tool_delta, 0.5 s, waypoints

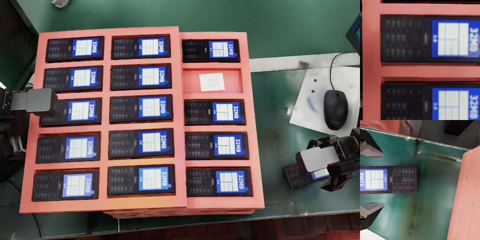R 336 878 190, -17 99 -4, -26 0 97, 82. L -329 776 250, 17 99 0, 3 0 -100, 106. Camera 914, 0 94 34, 100 0 0

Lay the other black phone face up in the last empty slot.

R497499521500500500462 L500500500500500500501
